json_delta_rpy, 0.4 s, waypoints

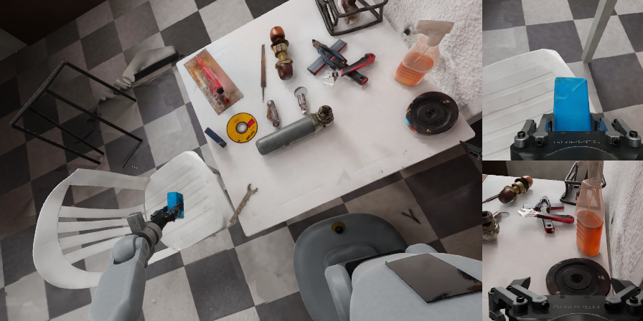R 305 -344 183, 79 21 -57, 27 -96 2, 102. L 397 599 -10, 50 -15 -85, -12 -99 10, 44. Camera 208 137 947, 27 16 -95, -26 -94 -23

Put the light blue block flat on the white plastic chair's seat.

{"left": {"position": {"x": -23.9, "y": 58.6, "z": -66.2}, "rotation": {"roll": 4.2, "pitch": -3.8, "yaw": 24.2}, "grip": 0.00}}
